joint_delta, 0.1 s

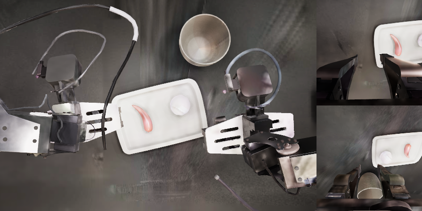R joints 14 -5 28 -18 64 103, -22 -138 125, 23 15 -96, -17 98 11, 37. L joints -6 -1 26 3 60 -108, -23 125 112, 2 -9 -100, 14 -99 9, 37. Camera -2 0 719, 2 0 -100, 0 -100 0

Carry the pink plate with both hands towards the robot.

R501502499499501500501 L496491497501501498501
